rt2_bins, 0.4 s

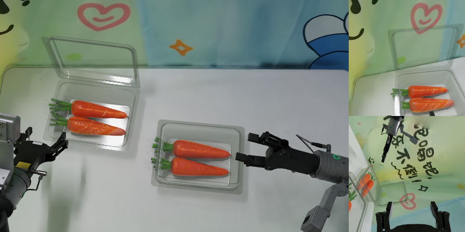R 377 -98 232, 30 95 13, 23 -20 95, 70. L 463 332 153, 78 -19 -59, -26 -97 -3, 70. Camera 174 66 988, 35 -3 -94, -8 -100 0

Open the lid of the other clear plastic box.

0 114 121 92 75 113 114 0 128 128 128 128 128 128 0
